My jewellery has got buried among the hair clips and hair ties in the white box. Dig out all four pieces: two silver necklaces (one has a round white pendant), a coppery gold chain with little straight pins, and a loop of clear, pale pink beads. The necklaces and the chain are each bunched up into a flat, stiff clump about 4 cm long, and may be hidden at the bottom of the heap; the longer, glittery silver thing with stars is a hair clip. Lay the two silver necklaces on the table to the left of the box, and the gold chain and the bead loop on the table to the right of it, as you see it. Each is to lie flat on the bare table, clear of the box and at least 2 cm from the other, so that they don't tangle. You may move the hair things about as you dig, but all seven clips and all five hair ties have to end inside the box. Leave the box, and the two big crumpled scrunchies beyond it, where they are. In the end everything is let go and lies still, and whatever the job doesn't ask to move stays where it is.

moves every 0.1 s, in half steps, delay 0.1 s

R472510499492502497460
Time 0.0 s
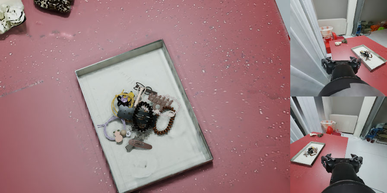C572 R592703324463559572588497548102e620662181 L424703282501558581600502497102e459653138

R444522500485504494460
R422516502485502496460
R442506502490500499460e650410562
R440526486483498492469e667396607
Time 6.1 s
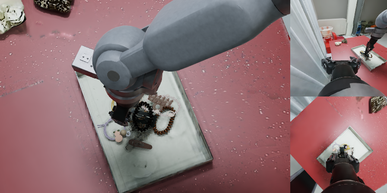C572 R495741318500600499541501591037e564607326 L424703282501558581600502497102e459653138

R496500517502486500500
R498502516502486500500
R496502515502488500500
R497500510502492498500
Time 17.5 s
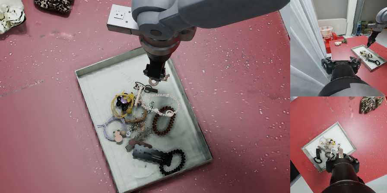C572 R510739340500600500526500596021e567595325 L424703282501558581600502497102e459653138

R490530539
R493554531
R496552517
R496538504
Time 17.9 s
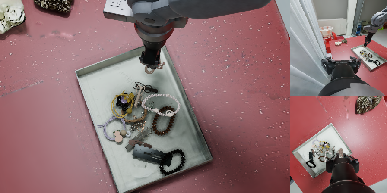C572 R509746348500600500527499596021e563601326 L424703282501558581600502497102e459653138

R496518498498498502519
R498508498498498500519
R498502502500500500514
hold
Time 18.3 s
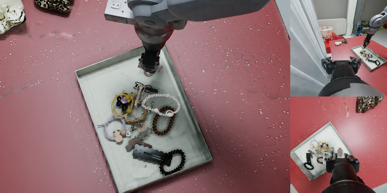C572 R508749349500600500526500596037e562604326 L424703282501558581600502497102e459653138

R498502496
R498502496
hold
R498474480500504500494
R498446466500506500494
R494456446500506500488
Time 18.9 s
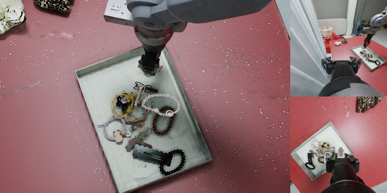C572 R508746346500600500528500596036e562603326 L424703282501558581600502497102e459653138

R497484434500506500488
R498500426498504500488
R499498456498504500492
R498498466498502502495
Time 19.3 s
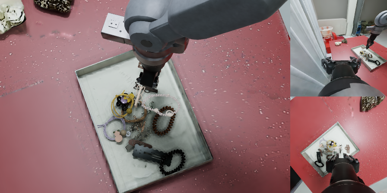C572 R508743335501600500533500594021e564598325 L424703282501558581600502497102e459653138

R499498470500502502500
R498498466500502500500
R497498472
R496498478500502500500
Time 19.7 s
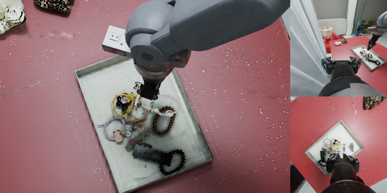C572 R508743329500600500535500594018e564597325 L424703282501558581600502497102e459653138

R498498482
R496498486
R496498486
R497498488
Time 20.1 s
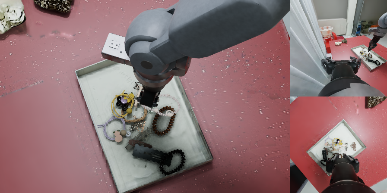C572 R508743325500600500536499593018e564597325 L424703282501558581600502497102e459653138

R497498488498502500500e510508503
R497498488e512510503
R497500490
R499500494
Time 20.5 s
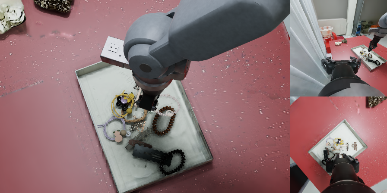C572 R507743324500600500536500593018e565598326 L424703282501558581600502497102e459653138

hold
hold
R498522500500502500500
R494544501500504502500
R496540500
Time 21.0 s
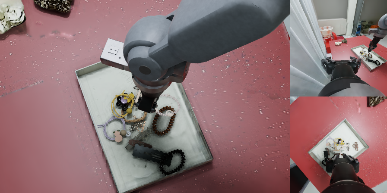C572 R507746323500600500537500593018e565600326 L424703282501558581600502497102e459653138

R500524502
R499516506e506524503
R500518504e508526503
R500510502500500500494
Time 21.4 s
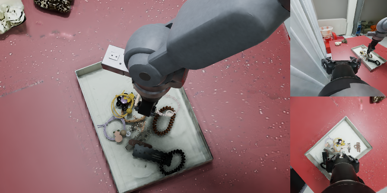C572 R507751323500600500538500593018e564606327 L424703282501558581600502497102e459653138

R498502502500500500494
R498500504502500500491
R498500502500500500492
R498500500500500500494
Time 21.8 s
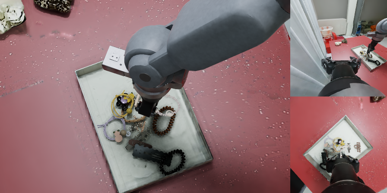C572 R507752323500600500538500593009e565607327 L424703282501558581600502497102e459653138

R498500502500500500495
R498500500500500500495
R498500500500500500495
R505496491500500500504
R512492485
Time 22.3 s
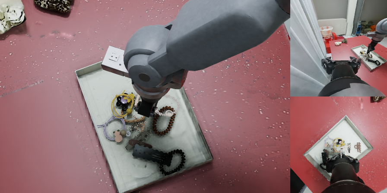C572 R507752323500600500538500593006e565607327 L424703282501558581600502497102e459653138

R514476480
R514460482
R507442491
R502430498e530452497
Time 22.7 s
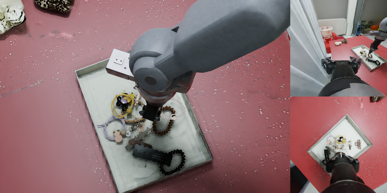C572 R509747320500600500538500593006e567603327 L424703282501558581600502497102e459653138

R498454502e522472498
R498484500
R504500496
hold
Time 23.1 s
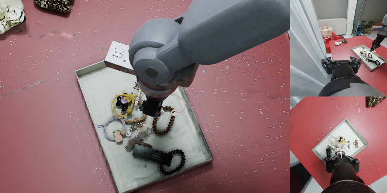C572 R509739320500600500538500593006e571598326 L424703282501558581600502497102e459653138

hold
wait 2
R530500499500516500500
R560500497500530500500
R558502498500522498500
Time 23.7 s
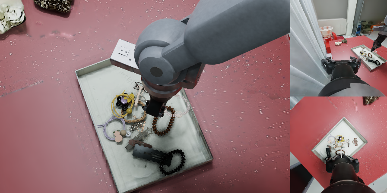C572 R513739320500600500545500589006e574597326 L424703282501558581600502497102e459653138

R556502494500522500500
R564500495500530500500
R558502494498524498500
R552502494500524500500
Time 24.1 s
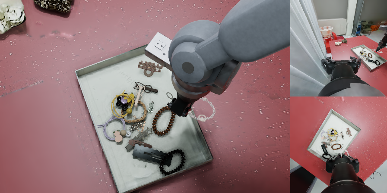C572 R525740319500600500561500579006e585596326 L424703282501558581600502497102e459653138

R564500495500530500500
R558502494498524500500
R550514497500526500500
R554526496500534500500
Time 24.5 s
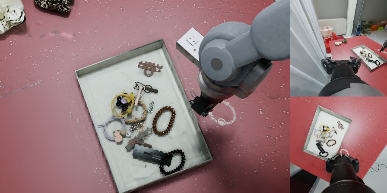C572 R536740319500600500575500566006e595596325 L424703282501558581600502497102e459653138

R547550491498536498500
R531566493498536498500e536574502
R518552496500524500500e532566499
R506530497500510502500
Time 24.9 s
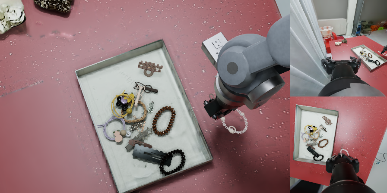C572 R544749318500600500589500546006e602604325 L424703282501558581600502497102e459653138

R498518502
R498518502
R498518502e508528499
R498512502500500500514e510522499
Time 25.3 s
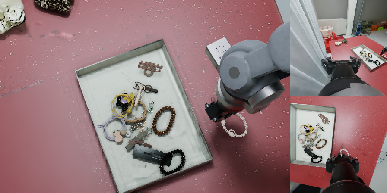C572 R544753317500600500590500544006e603609324 L424703282501558581600502497102e459653138

R498506500498502500512
R498502502500500500509
hold
hold
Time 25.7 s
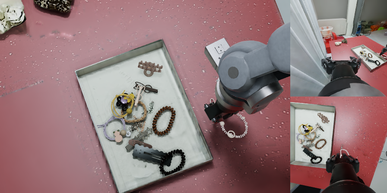C572 R544754318500600500590500543017e605611324 L424703282501558581600502497102e459653138

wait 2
R500480500
R500462500
R501442490
R506432481e550476480
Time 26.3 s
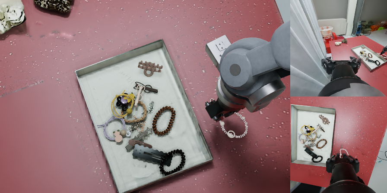C572 R545750317500600500590500543017e606608323 L424703282501558581600502497102e459653138

R504456485e542494483
R497486492
hold
hold
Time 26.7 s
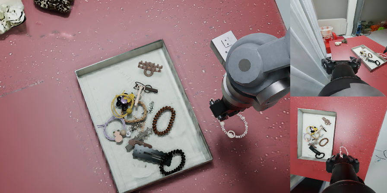C572 R545743316500600500590500543017e611606321 L424703282501558581600502497102e459653138

hold
R470500499500512500494
R440500501500524500494
R438500503500520500491
R440500505500522500492e489560505
R432500505500528500494e492578503
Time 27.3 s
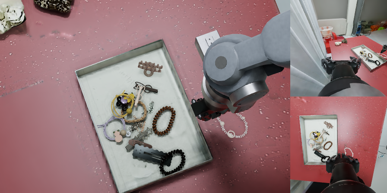C572 R536743316501600501595499530007e605610324 L424703282501558581600502497102e459653138

R436502499498524504495
R436502503498522502500
R434502503498528500500e472568501
R438500507500522500500e483578494
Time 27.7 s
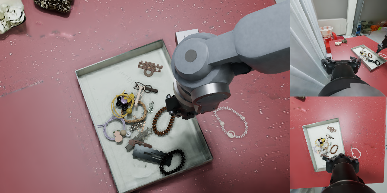C572 R521742317501600500600499509000e600623325 L424703282501558581600502497102e459653138

R437506499498524502500
R428508502500530502504
R450506501500522500500e475564489
R464526502500520500500e488584479
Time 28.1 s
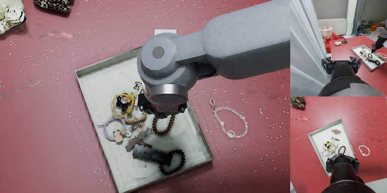C572 R511743317501600500600499493000e594634324 L424703282501558581600502497102e459653138

R464552498498528502500
R475546497498516500500
R492532501e500552478
R500520502e510550477
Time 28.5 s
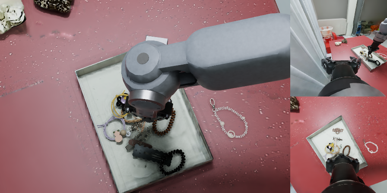C572 R505751317500600500598500481000e591646321 L424703282501558581600502497102e459653138

R501516492
R496506504
R495502511
R476500521e485520492
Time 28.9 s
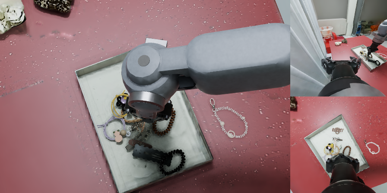C572 R505753317501600500598499481000e591652318 L424703282501558581600502497102e459653138

R461500530e471526491
R451500531
R453500533
R474478519500514500526
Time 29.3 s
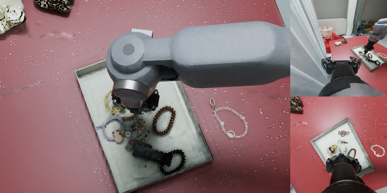C572 R498753322500600500598500481000e587655317 L424703282501558581600502497102e459653138

R495456509500528500526e506508495
R506450503500532502520e521508494
R512456499500532502505
R524474499500528500500
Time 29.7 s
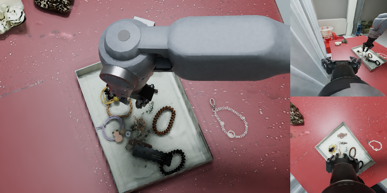C572 R497746325501600500593500462025e586656317 L424703282501558581600502497102e459653138

R526488499500522502500
R528496499498518500500
R514498496498510500500
R510502499500508500500
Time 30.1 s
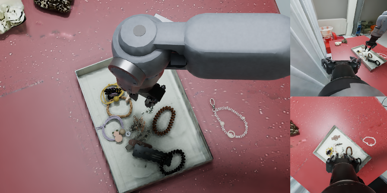C572 R502743325500600500586500448025e592656316 L424703282501558581600502497102e459653138

R512506499500510500500
R512508501500510500500
R508508501500508502500
R508506499500508502500
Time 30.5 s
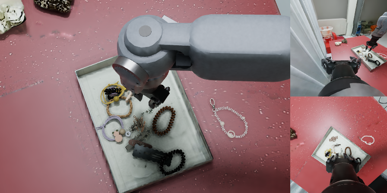C572 R504744325500600500582500443025e594657315 L424703282501558581600502497102e459653138

R510506499500508500500
R508506501500506500500
R504504502
hold
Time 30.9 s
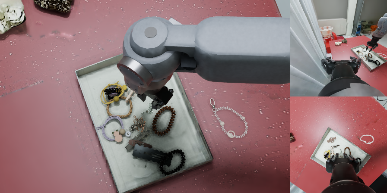C572 R506746325500600500579500439025e595657314 L424703282501558581600502497102e459653138

hold
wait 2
R500524500500502500500
R500548500
R502544496
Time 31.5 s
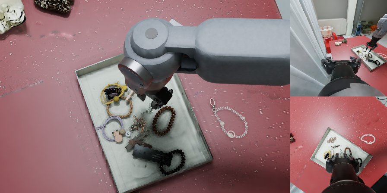C572 R506748325499600500579501438025e595659314 L424703282501558581600502497102e459653138

R502528496
R500518500e497520488
R502520500e498520486
R500512496498502500494
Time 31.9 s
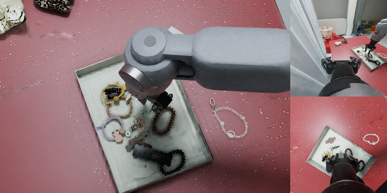C572 R506754325500600500579500438025e595662312 L424703282501558581600502497102e459653138

R498504500500500500494
R500504500500500500488
R500504500500500500488
R502504498500500500490
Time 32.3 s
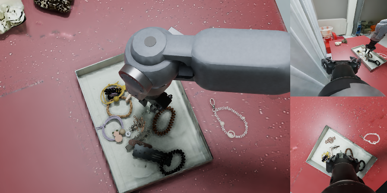C572 R506755325500600500578500438016e594663311 L424703282501558581600502497102e459653138

R502504500500500498492
R502504500500500498495
R502504500500500500495
R502490500500500500504
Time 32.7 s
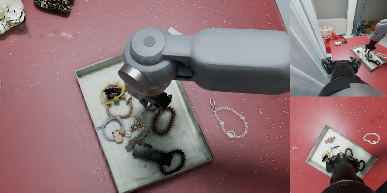C572 R506755325500600500578500438014e594663311 L424703282501558581600502497102e459653138

R502476498
R500436500
R496406500
R493434507
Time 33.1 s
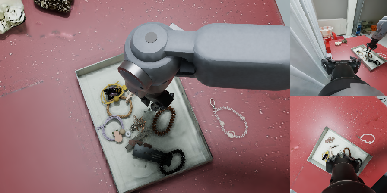C572 R507747324501600499578499437014e595661312 L424703282501558581600502497102e459653138

R494478503
hold
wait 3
R471498493500492504500
R443498490501484506500
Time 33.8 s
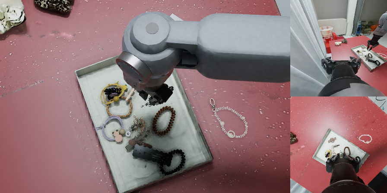C572 R505742325499600500579500438014e595658314 L424703282501558581600502497102e459653138

R428498488499482508500
R429500492499484508500
R427500494501484508500
R427498492501484508500
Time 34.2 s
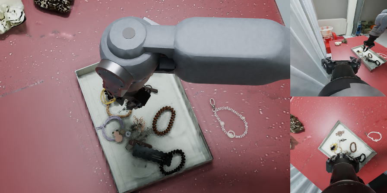C572 R491742322494600499586505449014e586659315 L424703282501558581600502497102e459653138

R429498492501484508500
R429500492501482508500
R431500491501482506500
R431504491499484508500
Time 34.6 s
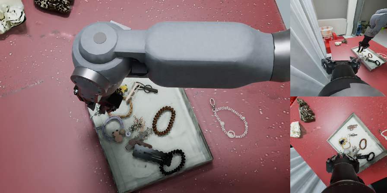C572 R476741320488599498591510461014e576660314 L424703282501558581600502497102e459653138

R429508492499482508500e450514485
R435512491501482508500e452516483
R449534492499484508500
R466558498499484508500
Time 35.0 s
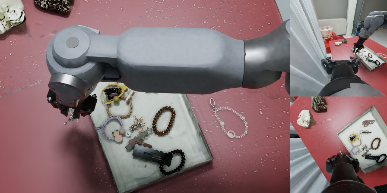C572 R462743318482598496595516474014e567662312 L424703282501558581600502497102e459653138

R486554500500488504500
R496532498
R496518500e495516487
R498518500e496516486
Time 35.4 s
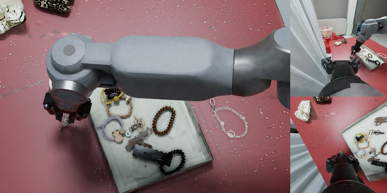C572 R459752317480598495596519481014e564665310 L424703282501558581600502497102e459653138

R500518498
R498510502500502500514
R498504500500500500512
R498500500500500500509
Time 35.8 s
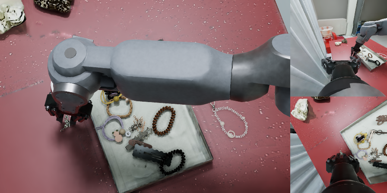C572 R459754317480598495596519480020e564667308 L424703282501558581600502497102e459653138

hold
hold
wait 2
R506484501
R508464501
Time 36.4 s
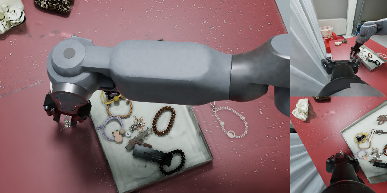C572 R460754317480598495596518480025e564666309 L424703282501558581600502497102e459653138

R501438494
R498426484
R495452489
R492480497
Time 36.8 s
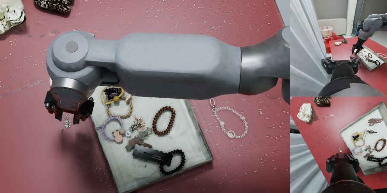C572 R461744316481598495596518479025e566664311 L424703282501558581600502497102e459653138

R496494498
R496494498
R496494498
R496494500
R496496500
hold
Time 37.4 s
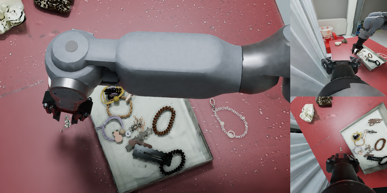C572 R461743315480598495596518480025e567664311 L424703282501558581600502497102e459653138

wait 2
R530498499500514496495
R560498495497530494495
R572502492497536492500
R571500490497534492500
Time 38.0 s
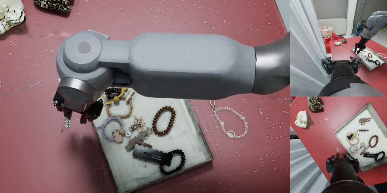C572 R469743315483598497593515465022e572665311 L424703282501558581600502497102e459653138

R569498490495534492500
R570500492495534492500
R542500493500518496500
R536502494500516496500e526492503
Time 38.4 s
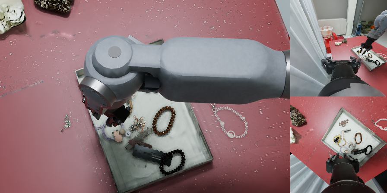C572 R482742314487599498582509444021e582667310 L424703282501558581600502497102e459653138

R542502493497522494500e528492503
R544502499499520494500
R524502497500510498500
R518508496498510498500
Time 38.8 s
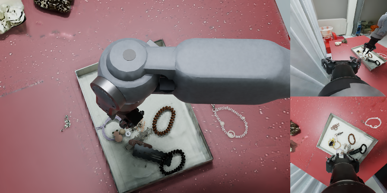C572 R489742314490599499574507433021e587666310 L424703282501558581600502497102e459653138

R520512496498512496500
R520512496500510496500
R516512498500508498500
R514510496498508498500
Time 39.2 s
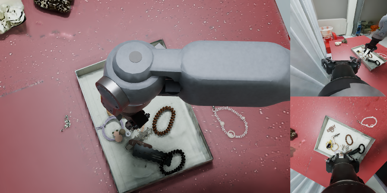C572 R492744313491600499569505428021e590667309 L424703282501558581600502497102e459653138

R514510496500508498500
R512508497500506498500
R512508497500504498500
R512508499500506498500
